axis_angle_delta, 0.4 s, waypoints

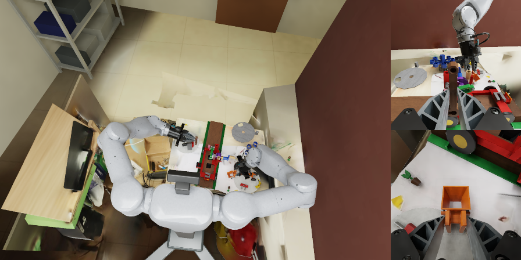R 295 -268 42, -12 34 -93, 93 36 1, 24. L 414 -3 184, -11 -96 -26, -99 12 0, 9. Camera -155 -47 1355, 48 3 -88, 10 -99 2

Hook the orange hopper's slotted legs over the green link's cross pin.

right position: 0.0 0.0 0.0; rotation: 0.17 -0.07 0.98 0.2; gripper: 3.6
left position: 0.0 0.0 0.0; rotation: 0.15 0.49 0.86 0.1; gripper: 0.0
